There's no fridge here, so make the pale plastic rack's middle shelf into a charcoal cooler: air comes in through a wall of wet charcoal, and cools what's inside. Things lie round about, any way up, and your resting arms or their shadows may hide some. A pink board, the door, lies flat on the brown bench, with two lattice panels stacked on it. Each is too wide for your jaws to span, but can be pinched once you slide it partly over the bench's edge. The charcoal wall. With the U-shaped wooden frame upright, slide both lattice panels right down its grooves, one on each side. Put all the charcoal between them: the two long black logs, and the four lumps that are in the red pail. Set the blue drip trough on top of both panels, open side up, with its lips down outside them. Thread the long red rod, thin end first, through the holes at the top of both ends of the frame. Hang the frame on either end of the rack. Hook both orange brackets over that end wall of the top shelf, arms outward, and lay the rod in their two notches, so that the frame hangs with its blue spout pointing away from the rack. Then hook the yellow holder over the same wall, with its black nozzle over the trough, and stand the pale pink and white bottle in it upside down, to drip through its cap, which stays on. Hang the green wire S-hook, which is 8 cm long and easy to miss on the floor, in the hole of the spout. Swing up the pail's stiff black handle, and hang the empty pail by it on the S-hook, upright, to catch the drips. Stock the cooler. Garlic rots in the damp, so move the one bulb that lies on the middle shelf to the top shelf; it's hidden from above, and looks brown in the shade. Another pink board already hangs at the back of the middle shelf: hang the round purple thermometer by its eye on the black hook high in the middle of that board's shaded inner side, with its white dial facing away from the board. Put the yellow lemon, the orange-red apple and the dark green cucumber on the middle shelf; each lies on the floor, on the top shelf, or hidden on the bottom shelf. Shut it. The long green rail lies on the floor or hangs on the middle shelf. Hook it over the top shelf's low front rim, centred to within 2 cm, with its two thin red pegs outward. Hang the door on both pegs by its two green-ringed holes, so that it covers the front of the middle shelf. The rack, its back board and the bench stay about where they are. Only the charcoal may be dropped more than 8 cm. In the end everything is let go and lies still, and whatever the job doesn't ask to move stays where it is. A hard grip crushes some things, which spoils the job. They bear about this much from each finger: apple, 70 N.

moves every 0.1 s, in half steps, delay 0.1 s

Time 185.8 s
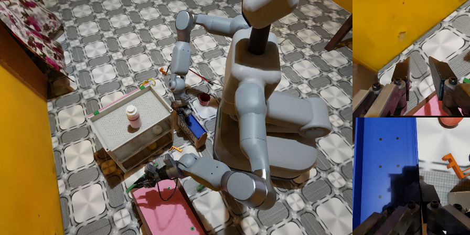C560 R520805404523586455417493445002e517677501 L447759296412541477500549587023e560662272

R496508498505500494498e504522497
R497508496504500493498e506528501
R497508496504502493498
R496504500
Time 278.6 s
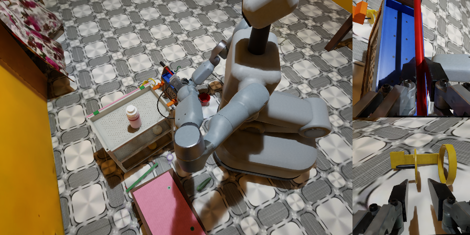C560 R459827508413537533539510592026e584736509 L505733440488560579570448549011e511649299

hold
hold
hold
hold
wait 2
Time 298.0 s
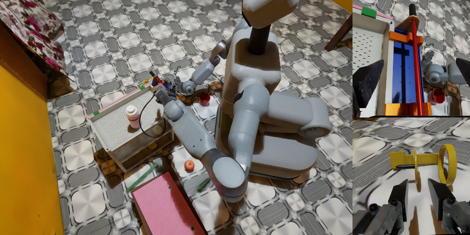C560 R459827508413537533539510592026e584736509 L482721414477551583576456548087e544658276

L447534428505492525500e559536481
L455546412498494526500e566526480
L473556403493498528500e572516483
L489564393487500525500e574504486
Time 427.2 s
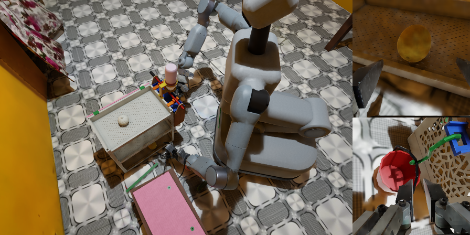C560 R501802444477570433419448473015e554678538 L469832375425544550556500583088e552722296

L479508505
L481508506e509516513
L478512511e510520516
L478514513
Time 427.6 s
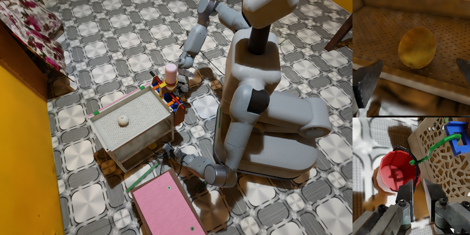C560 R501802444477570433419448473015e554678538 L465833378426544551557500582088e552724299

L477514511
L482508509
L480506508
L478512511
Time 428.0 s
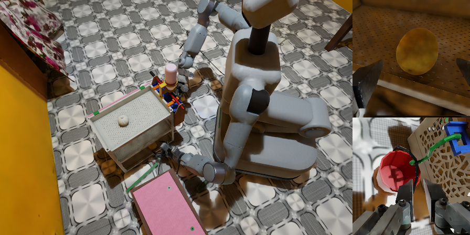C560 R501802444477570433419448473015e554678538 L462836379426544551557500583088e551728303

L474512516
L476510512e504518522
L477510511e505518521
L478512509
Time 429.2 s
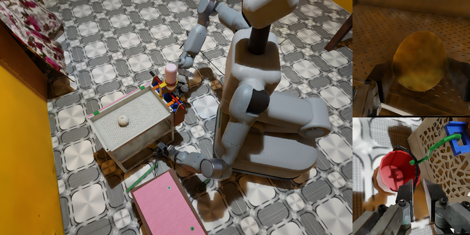C560 R501802444477570433419448473015e554678538 L456839383426544551557500582061e550732309

L497498501500500500460
L499484502
L499470502
L513460491
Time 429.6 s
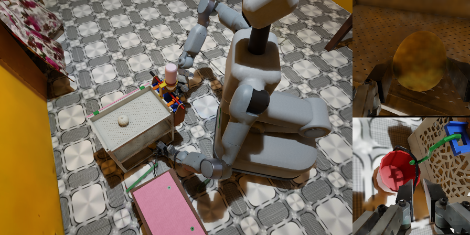C560 R501802444477570433419448473015e554678538 L455837383426544550556501583061e550730307

L531460484
L536478482
L532490490
L528496490e524496488
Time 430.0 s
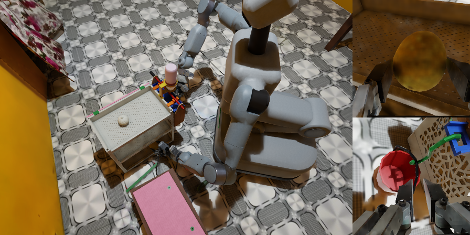C560 R501802444477570433419448473015e554678538 L461832380426544550556500583061e553726301

L528498485e526496489
L527498482
L520498488
L520498488
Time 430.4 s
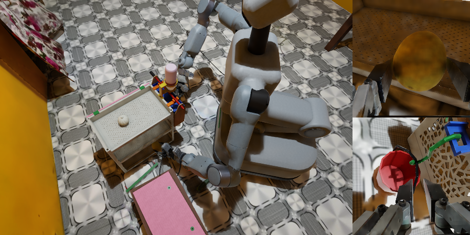C560 R501802444477570433419448473015e554678538 L465832377426544550556500583061e556725298

L522496487
L524498483
L522498487
L523500489
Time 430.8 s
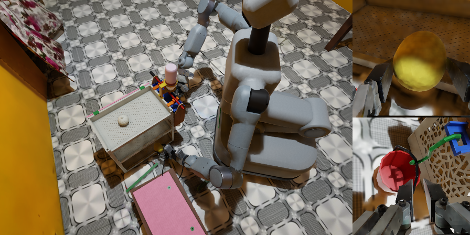C560 R501802444477570433419448473015e554678538 L469832374426544550556500583061e559724296

L522500489e523498494
L518500491e525500495
L513498491
L513496496
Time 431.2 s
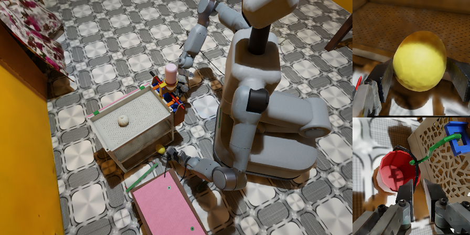C560 R501802444477570433419448473015e554678538 L472832371426544550556501583061e561723295

L513498496
L511498492
L512498495
L510498494
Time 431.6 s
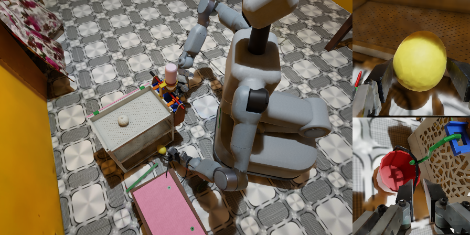C560 R501802444477570433419448473015e554678538 L475832370426544550556500583061e563723294

L512498495e521500497
L510496494e523502498
L509498496
L509498500
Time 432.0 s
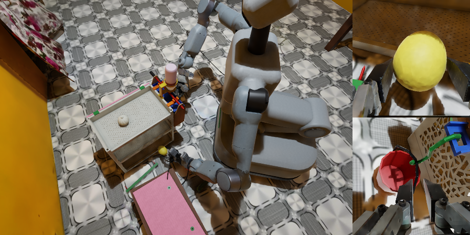C560 R501802444477570433419448473015e554678538 L476832368426544550556501583061e566722294

L510498498
L511498497
L509496496
L509496496
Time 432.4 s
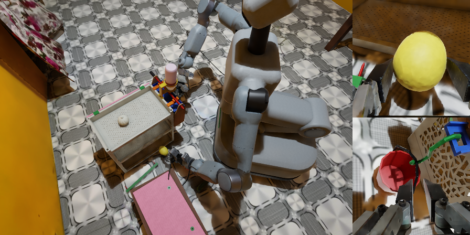C560 R501802444477570433419448473015e554678538 L478832368426544550556500583061e567722294

L509496496e521502499
L506498496e522504500
hold
hold
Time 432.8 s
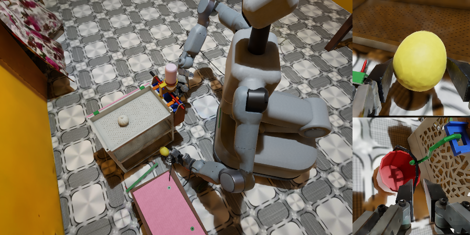C560 R501802444477570433419448473015e554678538 L479832367426544550556500583061e569722293

hold
L503500504
hold
hold
hold
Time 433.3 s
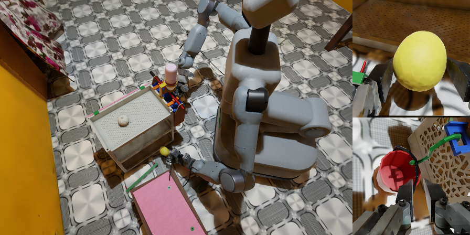C560 R501802444477570433419448473015e554678538 L479832367426544551557500582061e569720292

hold
L488468492
L477438484
L462408474503500504490
L459396475504500505490
L459394475
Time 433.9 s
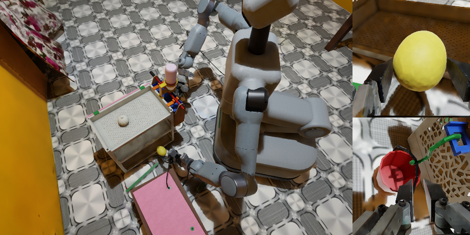C560 R501802444477570433419448473015e554678538 L473817362425543551556500583061e567711285

L459392475503502504490
L455394475504502506490
L453400469
L443408462503502504490
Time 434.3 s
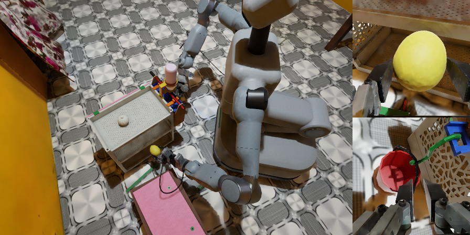C560 R501802444477570433419448473015e554678538 L464796355424540551556500583061e563696278

L435414456504502506490
L447446464502500505490
L463476476
L474496480501500503490
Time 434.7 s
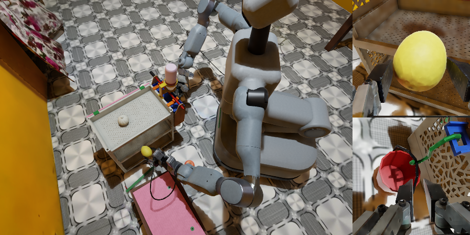C560 R501802444477570433419448473015e554678538 L455785349424538553557499582061e561688275

L471494478e505512503
L472494477
L472494477
L473496477501498503490
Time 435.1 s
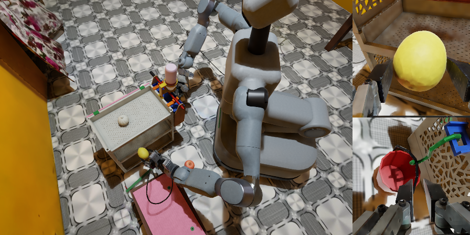C560 R501802444477570433419448473015e554678538 L450785346424537553557500582061e561690276

L472492479
L471496487
L465496493
L465496498
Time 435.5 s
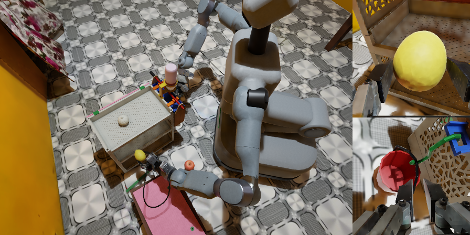C560 R501802444477570433419448473015e554678538 L445784344423536553557499582061e560692277

L465496498
L465496498501500503490
L465496498
L471498494
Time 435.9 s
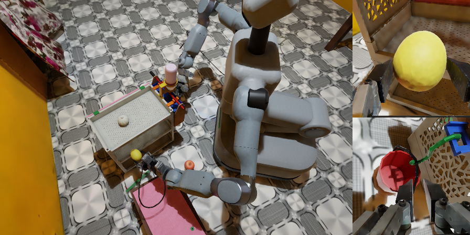C560 R501802444477570433419448473015e554678538 L439784344423535554557499582061e559696278

L474496502
L474498511
L473496518
L475498519
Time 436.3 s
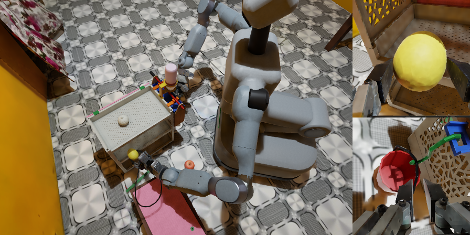C560 R501802444477570433419448473015e554678538 L434784347423535554557500582061e557700281

L476498517
L476500517
L478500513
L478500513
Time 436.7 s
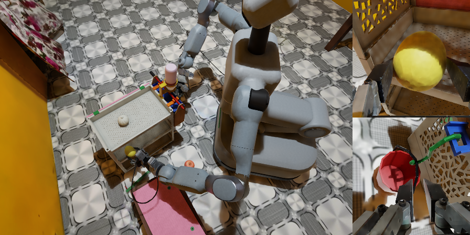C560 R501802444477570433419448473015e554678538 L430784351423535554557500582061e555704283

L478500513
L476500517
L476500517
L476500517
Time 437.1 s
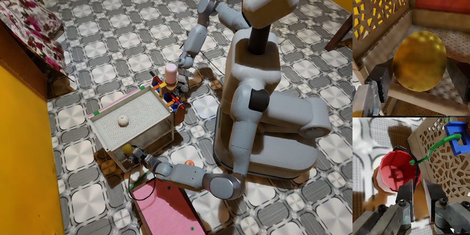C560 R501802444477570433419448473015e554678538 L426784355423535554557500582060e553707285

L478500513
L478500511
L481506511
L484508510
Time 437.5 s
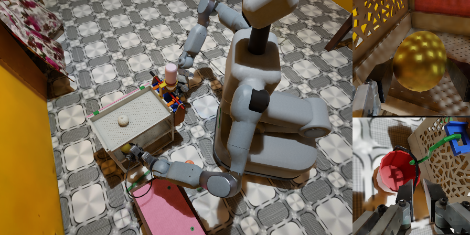C560 R501802444477570433419448473015e554678538 L422785358423535554557500582060e551710288

L487510507
L488508505
L490508506
L490508506
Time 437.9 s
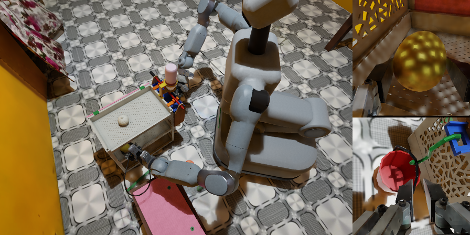C560 R501802444477570433419448473015e554678538 L420787360423535553557500582060e549713290

L491508504
L492506503
L492506503
L494504504
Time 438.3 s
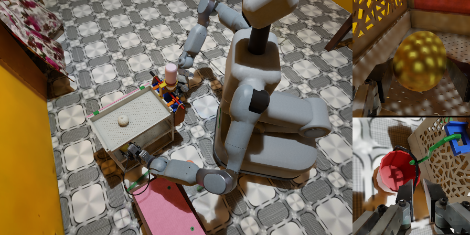C560 R501802444477570433419448473015e554678538 L419788360423535553557500582060e549714291

L495506502
L497508501
L498510499
L498510499
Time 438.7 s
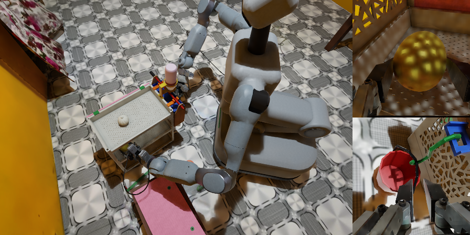C560 R501802444477570433419448473015e554678538 L418789361423535553557500582060e548715292

L496510498
L496508500
L496508500
L497506501
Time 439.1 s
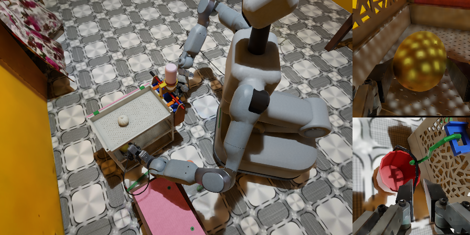C560 R501802444477570433419448473015e554678538 L418791361423535553557500582060e548716293

hold
hold
hold
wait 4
L500500500499500502522
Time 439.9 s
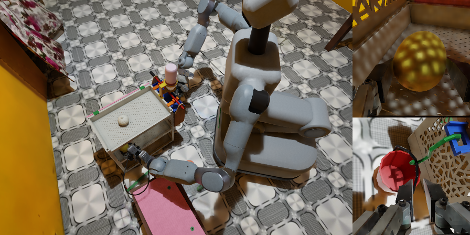C560 R501802444477570433419448473015e554678538 L418792361423535553557500582061e547717294

L500500500499500502522
L501500498500498500519
L501502498500498500506
hold
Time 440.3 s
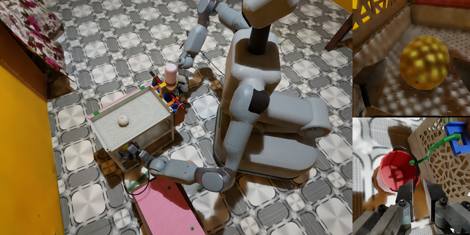C560 R501802444477570433419448473015e554678538 L417791361422534553556501583081e547717294

L503504499
L503504499
L513500493
L522496487
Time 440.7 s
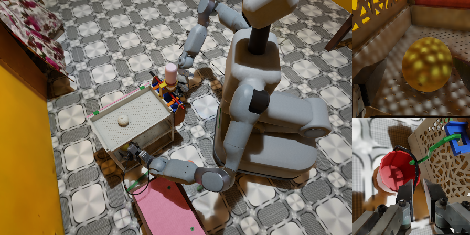C560 R501802444477570433419448473015e554678538 L418791361422534553557501582081e548716293

L525492481
L522490484
L523490485
L524490483
